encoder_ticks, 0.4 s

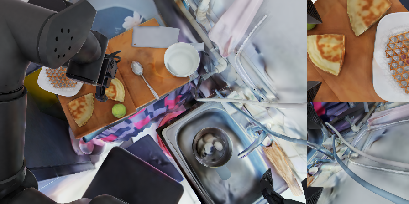R joints 21 -10 -30 -152 9 68 53, 374 -342 199, 78 21 -59, 27 -96 1, 103. L joints -131 10 175 -117 -85 -4 9, 343 299 70, -2 0 -100, 96 28 -2, 103. Camera 215 28 966, 17 10 -98, 52 -86 0
2292,1938,1705,319,2150,2820,2655,103,553,2165,4042,717,1080,1997,2146,103

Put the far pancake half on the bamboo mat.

2292,1938,1705,319,2150,2820,2655,103,561,2163,4048,734,1080,1997,2165,103
